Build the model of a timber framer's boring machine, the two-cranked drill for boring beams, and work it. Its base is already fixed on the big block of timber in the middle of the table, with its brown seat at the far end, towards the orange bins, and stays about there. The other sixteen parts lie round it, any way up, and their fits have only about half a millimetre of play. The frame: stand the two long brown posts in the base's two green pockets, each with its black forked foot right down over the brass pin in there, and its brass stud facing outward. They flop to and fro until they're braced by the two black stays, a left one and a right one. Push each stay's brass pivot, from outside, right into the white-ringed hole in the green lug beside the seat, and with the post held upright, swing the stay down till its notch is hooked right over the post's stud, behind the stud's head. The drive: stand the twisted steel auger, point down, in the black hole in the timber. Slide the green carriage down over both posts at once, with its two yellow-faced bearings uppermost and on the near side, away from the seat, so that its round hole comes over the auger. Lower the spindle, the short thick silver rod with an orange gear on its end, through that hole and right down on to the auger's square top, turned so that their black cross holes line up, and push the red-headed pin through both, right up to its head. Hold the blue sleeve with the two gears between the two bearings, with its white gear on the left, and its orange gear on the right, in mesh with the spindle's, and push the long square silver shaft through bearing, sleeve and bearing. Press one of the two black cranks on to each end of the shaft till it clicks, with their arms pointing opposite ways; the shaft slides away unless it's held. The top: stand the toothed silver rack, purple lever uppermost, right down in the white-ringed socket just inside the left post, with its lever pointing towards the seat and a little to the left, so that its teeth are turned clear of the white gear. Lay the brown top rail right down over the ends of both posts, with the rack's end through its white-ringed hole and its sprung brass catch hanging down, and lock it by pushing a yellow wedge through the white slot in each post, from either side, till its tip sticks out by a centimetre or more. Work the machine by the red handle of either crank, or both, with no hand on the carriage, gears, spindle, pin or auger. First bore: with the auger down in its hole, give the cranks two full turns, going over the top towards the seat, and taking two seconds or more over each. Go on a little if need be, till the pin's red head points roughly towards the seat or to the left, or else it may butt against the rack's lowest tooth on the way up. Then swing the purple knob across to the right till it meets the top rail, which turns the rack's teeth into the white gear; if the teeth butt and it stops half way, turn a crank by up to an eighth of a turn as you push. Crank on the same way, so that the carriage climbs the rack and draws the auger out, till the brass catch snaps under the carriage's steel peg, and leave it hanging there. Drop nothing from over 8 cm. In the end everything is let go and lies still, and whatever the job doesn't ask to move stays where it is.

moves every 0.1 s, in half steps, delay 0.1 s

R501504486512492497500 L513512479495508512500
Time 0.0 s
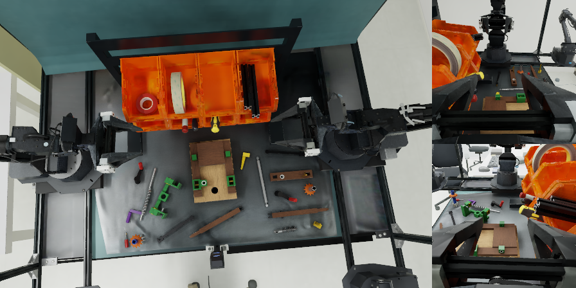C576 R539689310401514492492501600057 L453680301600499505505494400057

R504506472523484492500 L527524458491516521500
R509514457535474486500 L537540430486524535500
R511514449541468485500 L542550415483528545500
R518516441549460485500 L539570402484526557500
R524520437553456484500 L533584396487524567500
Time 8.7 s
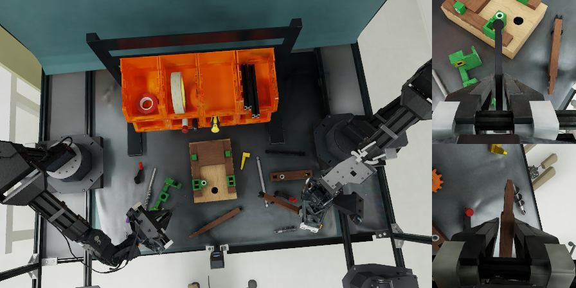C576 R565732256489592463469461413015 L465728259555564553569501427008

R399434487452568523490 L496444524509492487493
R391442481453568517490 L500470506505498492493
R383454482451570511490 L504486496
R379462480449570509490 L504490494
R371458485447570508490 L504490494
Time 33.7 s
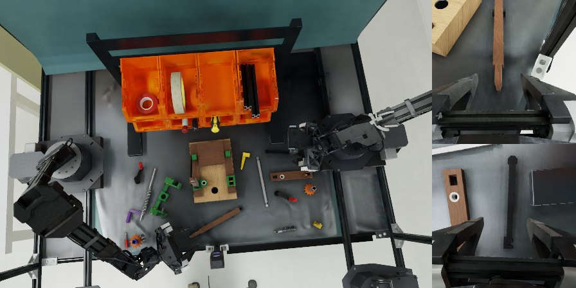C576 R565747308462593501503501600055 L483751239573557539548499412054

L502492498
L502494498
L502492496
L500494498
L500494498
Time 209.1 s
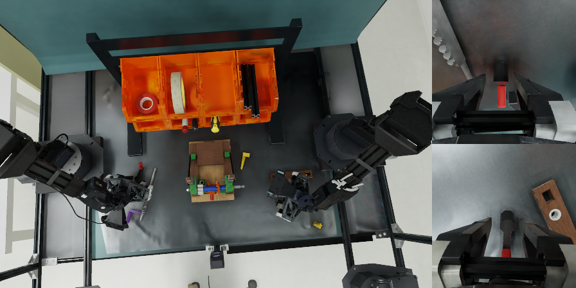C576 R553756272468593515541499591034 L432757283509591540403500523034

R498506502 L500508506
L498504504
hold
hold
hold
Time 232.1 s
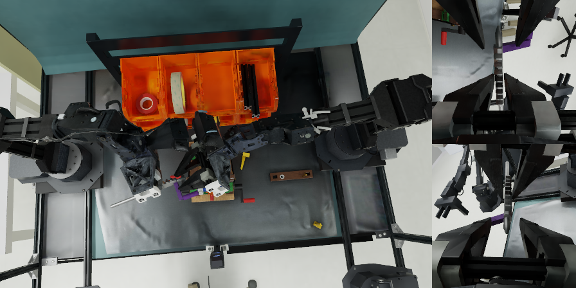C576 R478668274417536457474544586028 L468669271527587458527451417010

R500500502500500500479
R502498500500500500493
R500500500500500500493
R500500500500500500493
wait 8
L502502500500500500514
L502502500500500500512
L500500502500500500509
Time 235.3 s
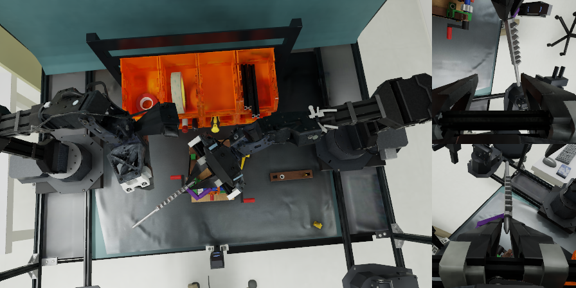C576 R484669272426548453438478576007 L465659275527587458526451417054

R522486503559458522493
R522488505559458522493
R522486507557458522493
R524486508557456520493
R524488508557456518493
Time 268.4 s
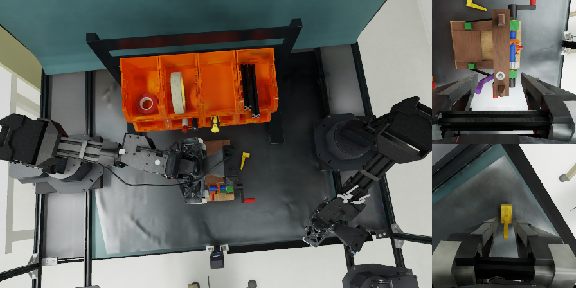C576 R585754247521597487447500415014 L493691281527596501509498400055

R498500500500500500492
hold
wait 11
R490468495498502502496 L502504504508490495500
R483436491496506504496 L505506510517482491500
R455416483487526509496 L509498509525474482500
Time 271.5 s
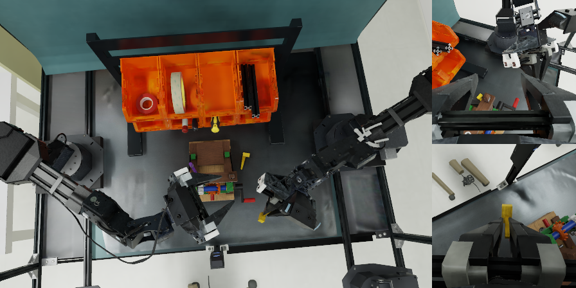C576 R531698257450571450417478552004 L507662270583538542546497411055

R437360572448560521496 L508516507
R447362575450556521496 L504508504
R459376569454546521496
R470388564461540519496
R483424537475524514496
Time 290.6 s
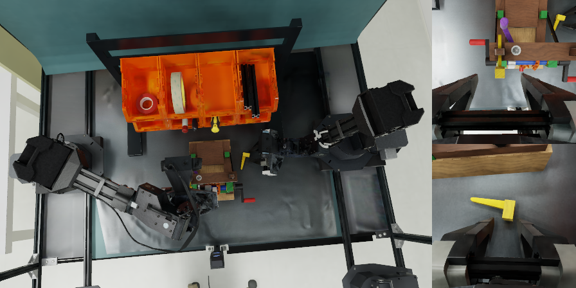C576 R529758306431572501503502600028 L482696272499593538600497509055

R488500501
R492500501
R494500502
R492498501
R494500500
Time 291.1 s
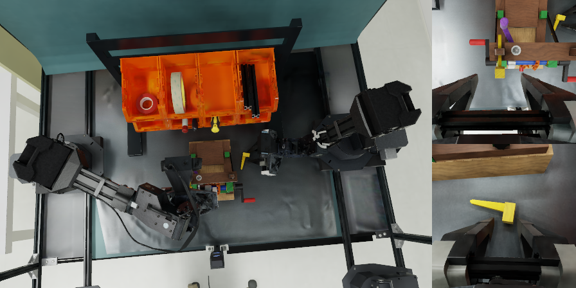C576 R528758306430572501503502600028 L482696272499593538600497509055

R494500500
R496498500
hold
hold
hold
R500500500500500500472
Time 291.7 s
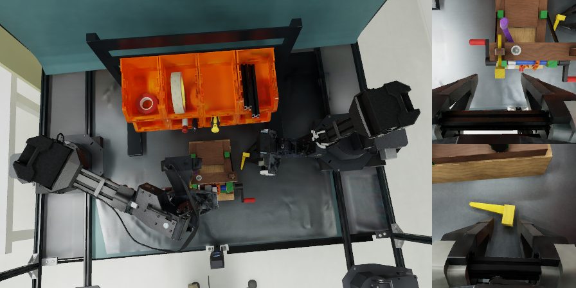C576 R528758306430571501504503600028 L482696272499593538600497509055

R500500500500500500472
R500500500500500500485
R500500500500500500487
R500500500500500500487
R500500500500498500487
hold
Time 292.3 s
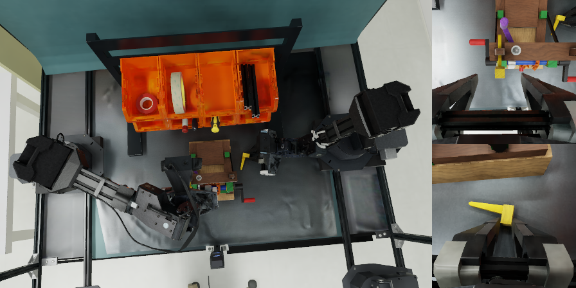C576 R528758306430571501504503600013 L482696272499593538600497509055

hold
hold
hold
R500482500
R500464502
R497446478506482500490
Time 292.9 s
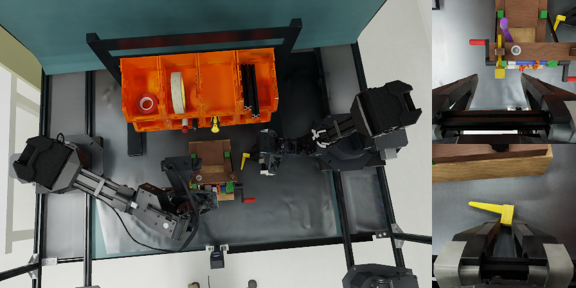C576 R528757306431572500503503600013 L482696272499593538600497509055

R495438456512466501490
R497456462508472503490
R498476474502486502490
R497490490
R494490494
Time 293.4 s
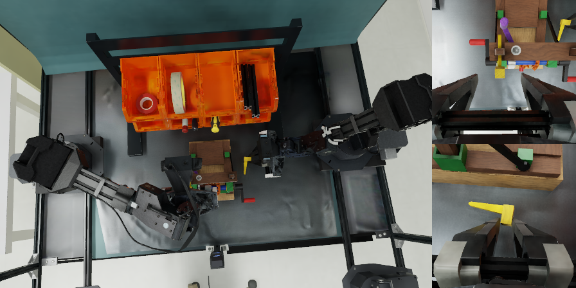C576 R528750302432573495490498599013 L482696272499593538600497509055

R492490493
R494490494
R496494494
R498498496
R498498498
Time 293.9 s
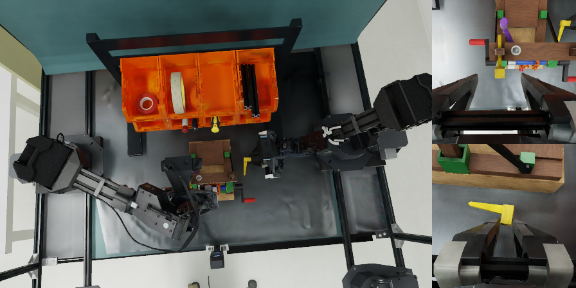C576 R528749301431572494489498599013 L482696272499593538600497509055

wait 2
R501494484506486500490
R502488466510472501490
R506482446518456501490
R508476434522446501490
R513470427526436502490
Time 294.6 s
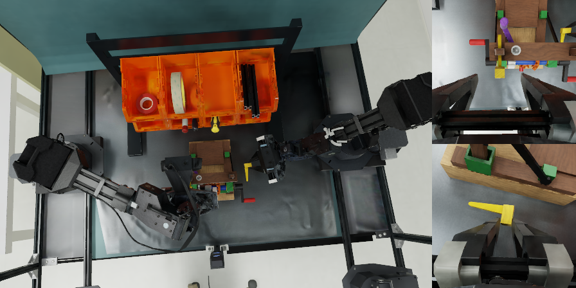C576 R528746295432573487470489595013 L482696272499593538600497509055

R519468425530432504490
R523466431536428506490
R525464434538428509490
R528462442539430511490
R528462448539432513490
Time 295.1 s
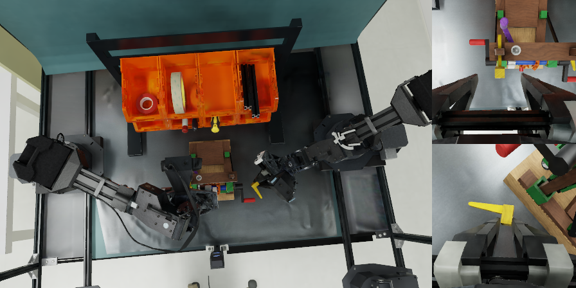C576 R533739279441575472428466560013 L482696272499593538600497509055

R529460456541432515490
R527458460541434517490
R526456468543438519490
R524454474543440521490
R521450479547440523490
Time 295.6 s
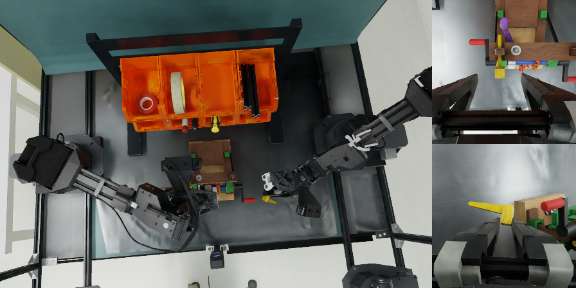C576 R539730269447578468417444502013 L482696272499593538600497509055

R519448483546442525490
R511442489548444527490
R505440492550446529490
R485442491554450528490
R469444488558454526490
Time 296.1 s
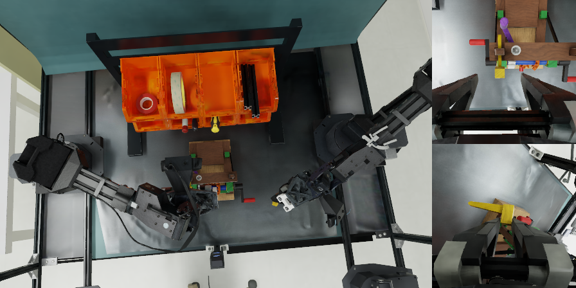C576 R543718266444578473443439445013 L482696272499593538600497509055

R439448482565458522490
R419454478569462521490
R403460475571466517490
R398464473573468515490
R397466475571472513490
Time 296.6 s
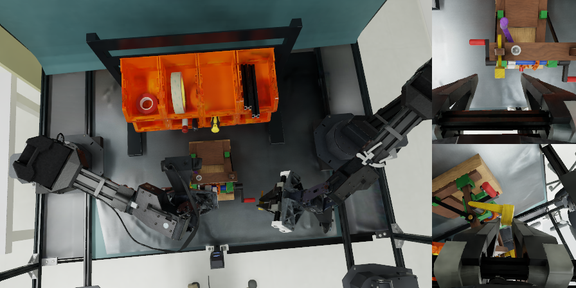C576 R528706262436576492477471407013 L482696272499593538600497509055

R401468477571474511490
R425468509554482508490
R447468541536488506490
R469478540518496505490
R480488531508502505490
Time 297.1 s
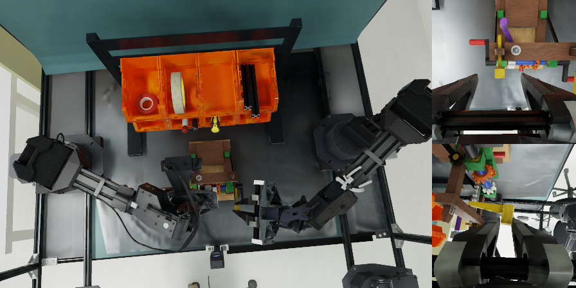C576 R513700261431571510495510401013 L482696272499593538600497509055

R491490511
R498490506
R497492508
R497492508
R498494506
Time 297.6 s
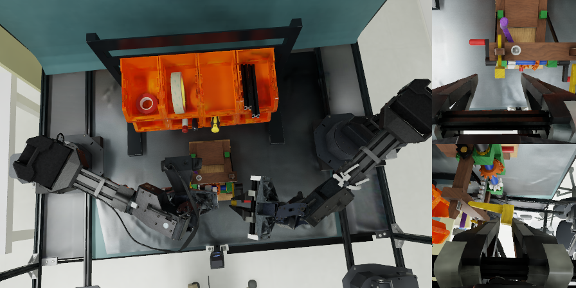C576 R511699263430570512495511401013 L482696272499593538600497509055

R500494504
R500496504
hold
hold
hold
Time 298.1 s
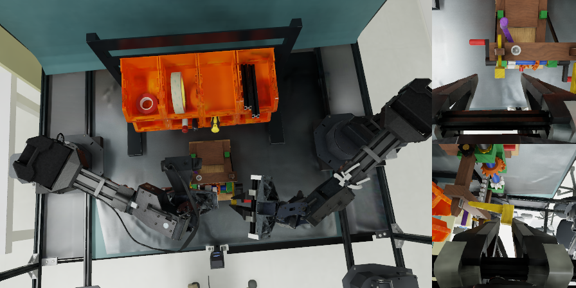C576 R511699263430570512495512401013 L482696272499593538600497509055

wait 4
R500500506498498502490
R497500512
R499504516500496502490
R501510514
R504508506
R504510504
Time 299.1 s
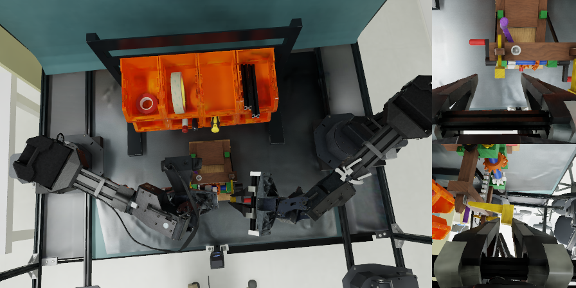C576 R510697265428569510496510401013 L482696272499593538600497509055

R502510502
R502510502
R502510502
R502508502
R500506502
R500506502
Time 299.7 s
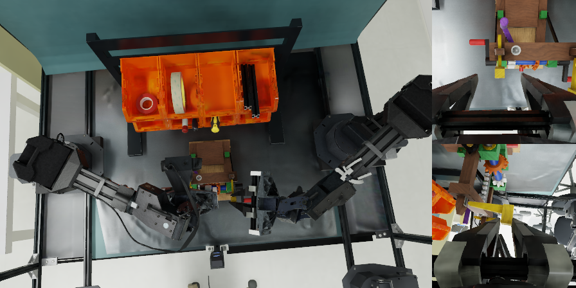C576 R511698265428569510497511401013 L482696272499593538600497509055

hold
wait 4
R500500502
R500502504
R500500504
R500500504
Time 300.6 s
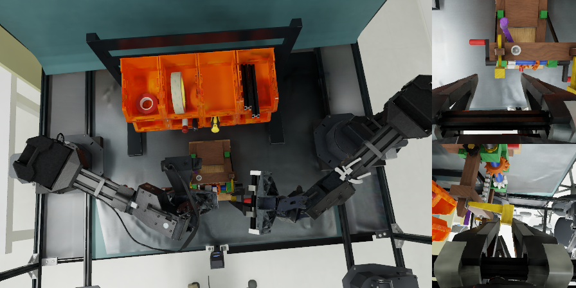C576 R511699266428569510497511401013 L482696272499593538600497509055

R500500504
R500498504
R500496506
R500496506
R500496506
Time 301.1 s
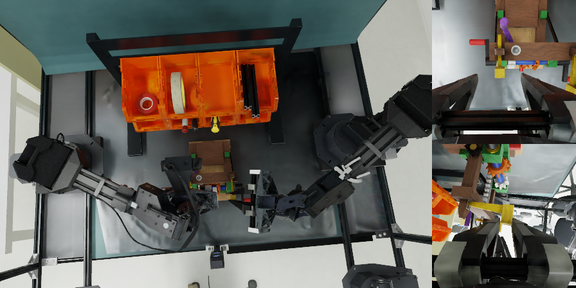C576 R511699267428569510497512401013 L482696272499593538600497509055

R500494504
R502496504
R502498504
R502496500
hold
hold
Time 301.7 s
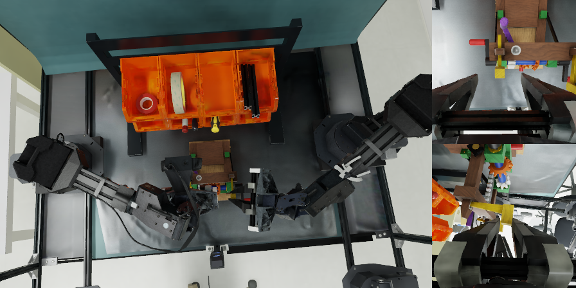C576 R511699267428569510497511401013 L482696272499593538600497509055

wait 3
R500498504498498500490
R499498508
R499500514
R499502516
R499502516
R499504518
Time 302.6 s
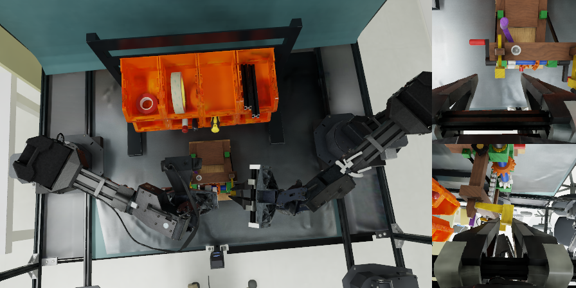C576 R511698269428569509497510401013 L482696272499593538600497509055

R499502518
R497502518
R499504518
R499504518
R497502514
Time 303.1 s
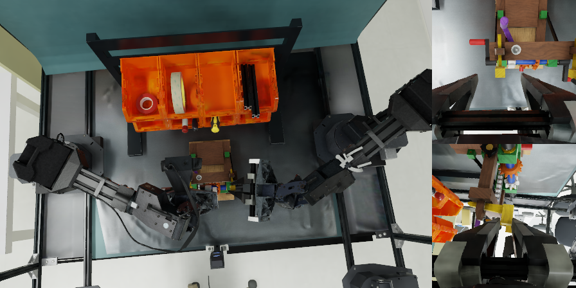C576 R510699273428569509497510401013 L482696272499593538600497509055

R498500506
hold
hold
hold
R500500500498500500514
R500500500498500500508
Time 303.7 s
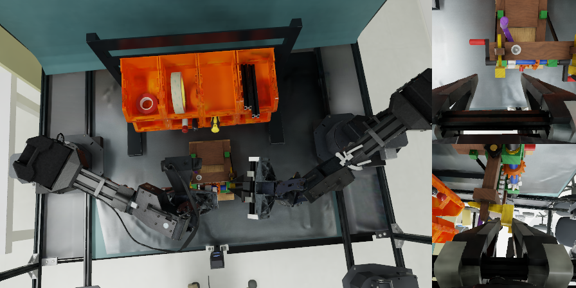C576 R510699274428569509497510401013 L482696272499593538600497509055

R500500502500500500505
hold
R500504500
hold
R517482489500498500500 L503472514490508495478
R533460480498498502500 L504444530483514489478
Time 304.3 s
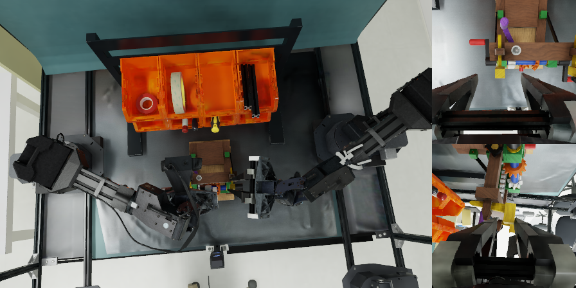C576 R510698274428569509497510401020 L482696272499593537600498507051

R560492472495494484500 L504434552471512490487
R575532465492492467500 L503442568462504493500
R581568461489492453513 L501462578458496499500
R585586458486492447513 L497470580456490501500
R558584466487494457508 L496496560466490502500
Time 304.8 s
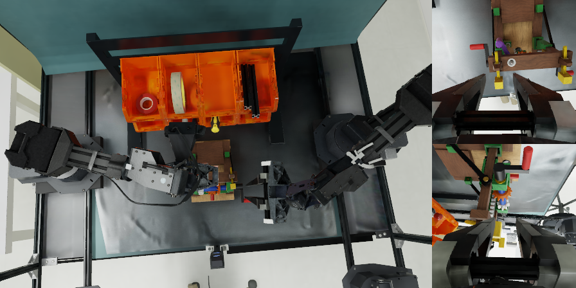C576 R523703270443582503503505400029 L482689283501599514600499503034

R532584476490496469500 L497520540476494500500
R511558487493500483500 L497520512486500499500
R502532496497502492500 L496506502494500498500
R502518498 L494494502
R502514500 L494490502
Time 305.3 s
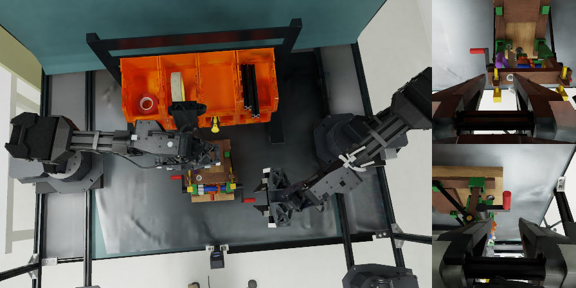C576 R529713266456590496506498400033 L482692289499600501600501507034

R500512498 L496492502
R502512500 L496490502
R502510498 L498494502
R500506500 L498496502
hold
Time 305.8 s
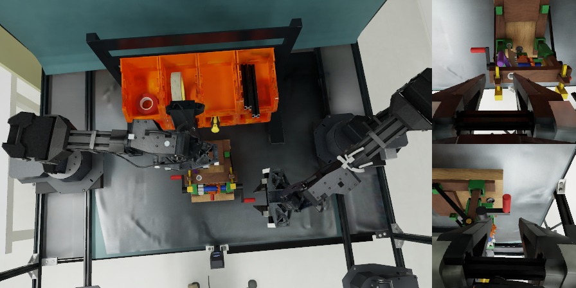C576 R529715266457590496506499400033 L482691289500600501600500507034

hold
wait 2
R494520500500500498494 L502518498500502500492
R488538499500502500494 L502538496500502498492
R484550501 L502548498500502498495
R482550499 L502548496
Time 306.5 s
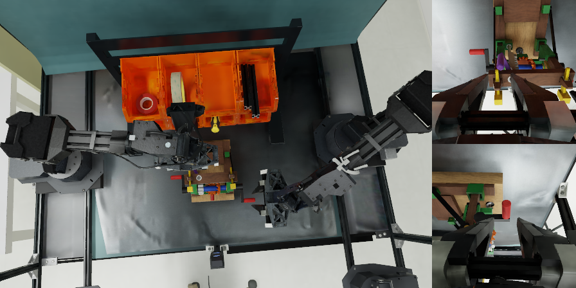C576 R528719265458591496506499400028 L482695289501600501600499507027

R484538501 L500540498
R488530501 L500530498
R492520501 L500520500
R494512502 L500512500
R496506500 L500504502
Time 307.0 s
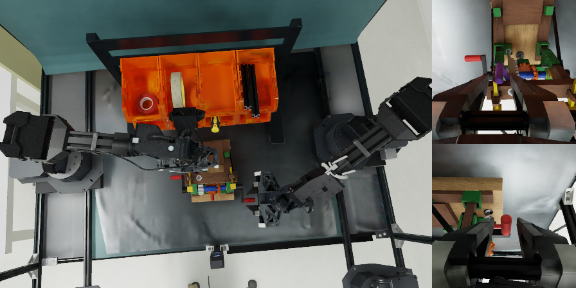C576 R525727265458590496506499400028 L482702289501600501600499506026

R498502500500500500500 L500502504
R500500502
hold
hold
hold
hold
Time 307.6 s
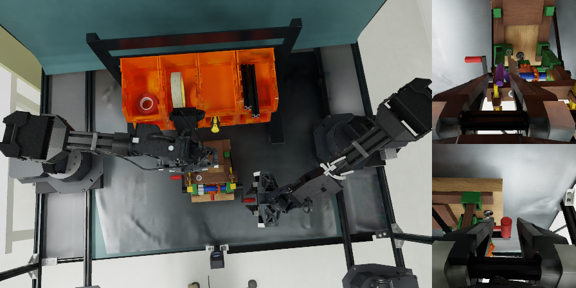C576 R525727265458591497506499400028 L482703289501600500600499506026

R500498500500500500472 L500500500500498500483
R500498500500500500472 L500502500500498502483
R498498500500500500486 L500502500500500502491
R500498500500500500491
R500498498500500500491
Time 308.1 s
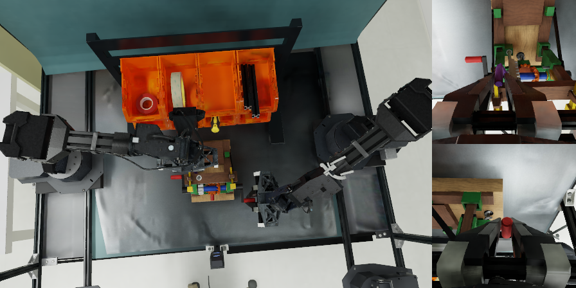C576 R525728265458591497506499400010 L482703289501600501600499506011

R498498498500500500491
hold
hold
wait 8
R496468502498500504491
R494438502496498506491
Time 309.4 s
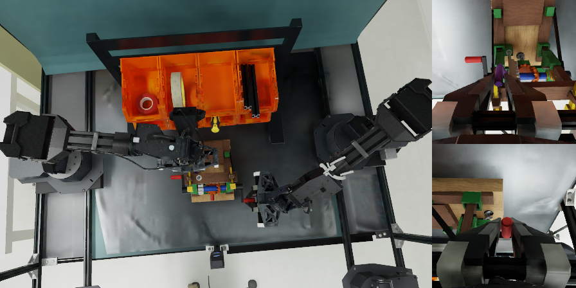C576 R524727265458591497505499400010 L482703290501600500600499506011

R493426516496500506491
R494430530496500506491
R499452542498500502491
R505468550
R502482556
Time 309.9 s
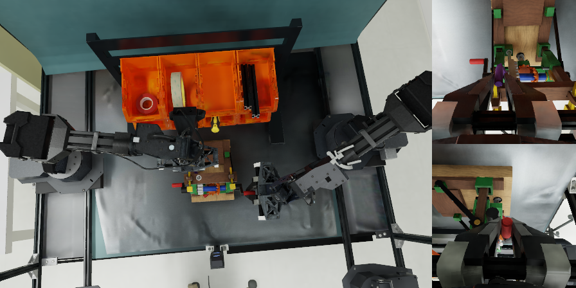C576 R523717271457590497506499400010 L482703290501600500600499506011

R500494558
R500510556
R500522554
R501540546500502500491
R501556538
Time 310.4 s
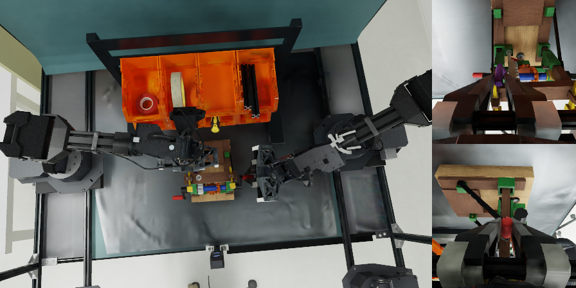C576 R523719283457590496506499400010 L482703290501600500600499506011

R503562522
R503568512
R509566493
R512564475500498498491
R509550457
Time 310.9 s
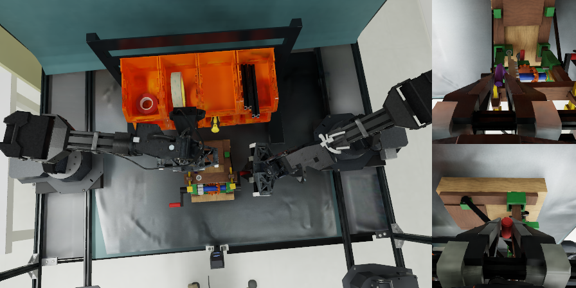C576 R522730286456590497505499400010 L482703290501600500600499506011

R506536444500496500491
R508522436
R507512432
R507496432
R506482436
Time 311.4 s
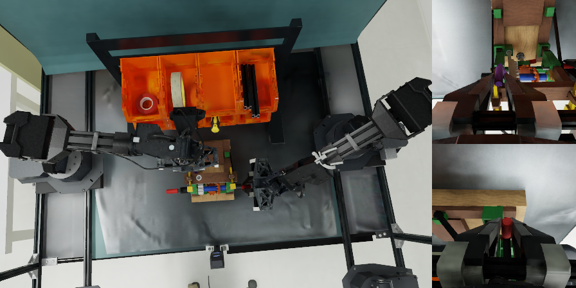C576 R523737275457590496505499400010 L482703290501600500600499506011

R506460444
R505444452496500504491
R506438466
R506432476496498504491
R502430494498500502491
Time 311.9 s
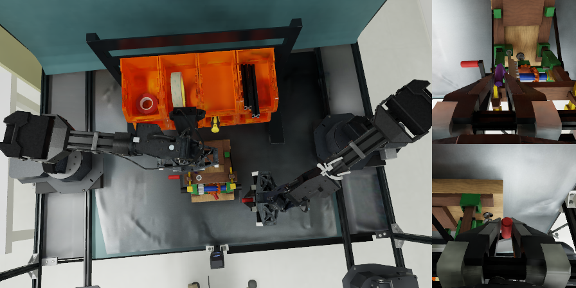C576 R524729265457590496506498400010 L482703290501600500600499506011

R499430510
R498436524
R498438532
R501458544
R504472552498502502491
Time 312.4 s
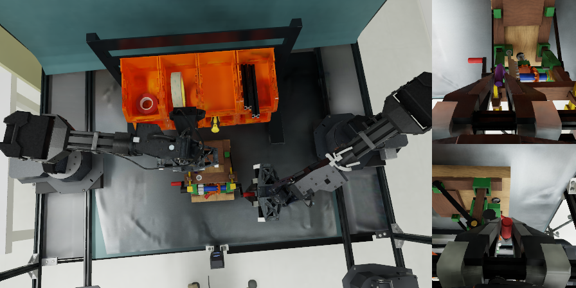C576 R523718270457590497506499400010 L482703290501600500600499506011

R504490556
R502500558
R502516554
R502528552
R501544542500500500491
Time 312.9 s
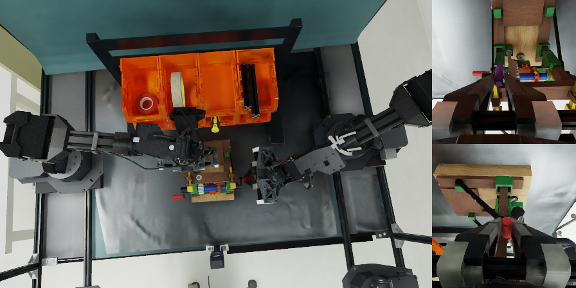C576 R523718281457590496506499400010 L482703290501600500600499506011

R502558534
R505564514
R508568501
R509566483
R512562471
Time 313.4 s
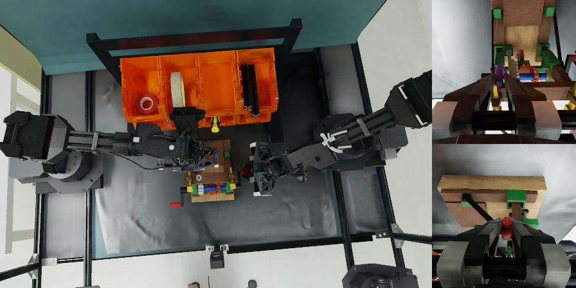C576 R522729286456590497505499400010 L482703290501600500600499506011

R509546455
R506532442500496500491
R506518436
R507506430
R506490434
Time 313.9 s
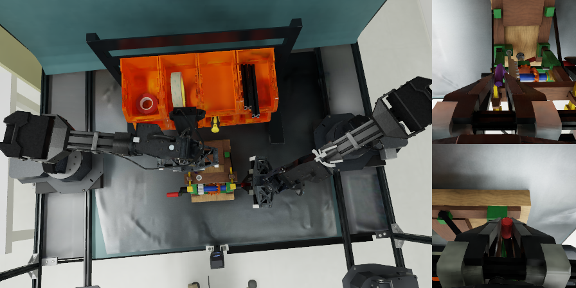C576 R523737277457590497505499400010 L482703290501600500600499506011

R508478438
R505456450498498502491
R505440458496500504491
R504432470
R505428478
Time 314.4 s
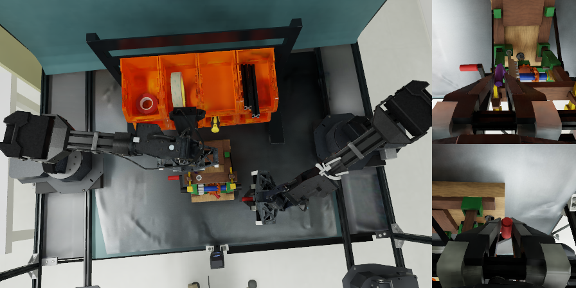C576 R523731266457590496506499400010 L482703290501600500600499506011

R502430500
R499432516
R498438528498500502491
R499444538
R501464546
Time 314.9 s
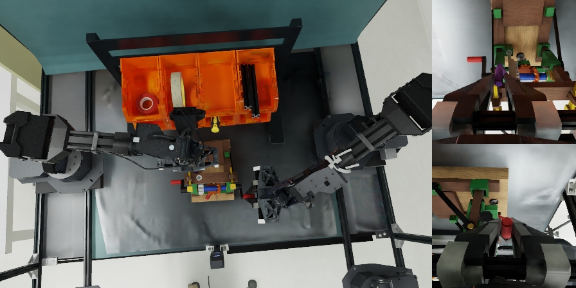C576 R523719269457590497506499400010 L482703290501600500600499506011

R502480554
R505496538500500500491
R507506518500500498491
R506506504
R506504502
